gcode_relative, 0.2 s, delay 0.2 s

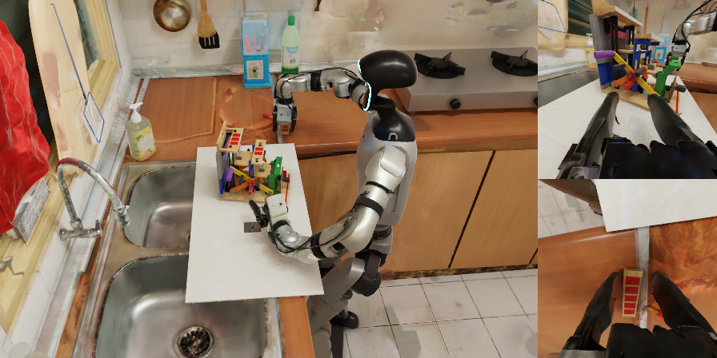R 308 -308 31, 1 1 -100, 100 6 1, 44. L 313 119 67, 55 -84 -1, -84 -55 3, 39. Camera 143 1033 919, 12 -76 -64, -99 -16 0

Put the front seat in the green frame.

T1 G91 G1 X-0.5 Y-0.2 Z-2.3 A0.0 B0.0 C0.0 S44.0
